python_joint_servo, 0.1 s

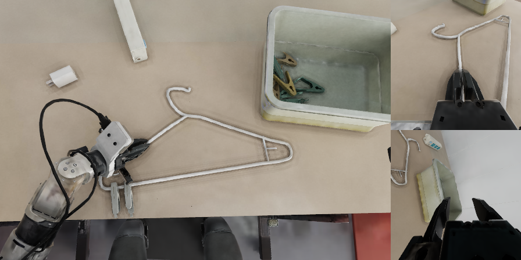R joints 13 -70 -37 22 25 -52 52, 269 -317 228, 85 47 -22, 35 -21 91, 44. L joints -14 43 -12 -18 -27 43 -35, 285 101 12, 49 -66 -57, -76 -64 8, 6. Camera 151 12 701, 24 -2 -97, 7 -100 4
right.servo_j([0.224, -1.222, -0.654, 0.391, 0.435, -0.909, 0.911])
right.gripper.move(0.044)
left.servo_j([-0.251, 0.755, -0.207, -0.321, -0.465, 0.757, -0.605])
left.gripper.move(0.006)

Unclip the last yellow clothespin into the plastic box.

left.servo_j([-0.251, 0.755, -0.206, -0.323, -0.464, 0.760, -0.604])
left.gripper.move(0.026)
